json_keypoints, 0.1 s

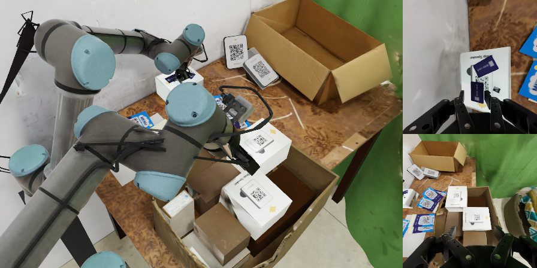R 379 -269 431, 47 2 -88, 2 -100 -1, 87. L 637 361 124, 0 47 -88, -5 -88 -47, 49. Camera -18 -615 1126, 41 50 -76, 77 -63 0
{"right": {"points": [322.7, -272.0, 537.6, 377.3, -215.7, 432.1, 379.8, -323.2, 430.8]}, "left": {"points": [637.5, 304.7, 229.6, 635.6, 330.9, 107.5, 639.0, 392.0, 140.3]}}

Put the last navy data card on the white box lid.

{"left": {"points": [621.1, 281.7, 277.3, 618.4, 291.2, 146.2, 623.4, 385.9, 197.1]}}
